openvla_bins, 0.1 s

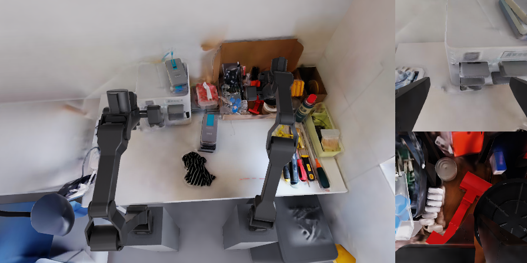R 303 -163 1030, 1 6 100, 100 -7 0, 3. L -215 -77 811, 2 -35 94, 100 -3 -3, 85. Camera 940, -2 -50 -87

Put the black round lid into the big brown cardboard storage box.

128 129 130 125 127 128 0 128 128 128 128 128 128 254
